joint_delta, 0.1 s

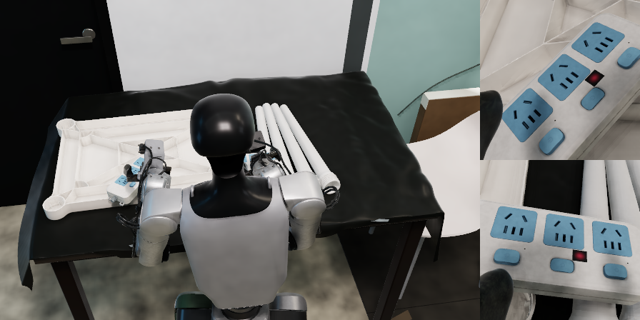R joints -18 -1 22 -41 -8 85 -10, 327 -94 124, 87 -1 -49, 17 -93 32, 70. L joints -15 18 2 -44 -10 88 24, 321 217 120, 82 33 -47, 21 -93 -29, 70. Camera -676 42 1019, 74 -6 -66, -9 -100 -1

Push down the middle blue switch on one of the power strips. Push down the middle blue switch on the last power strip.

R519500519467492515486501 L516492492466480514539501
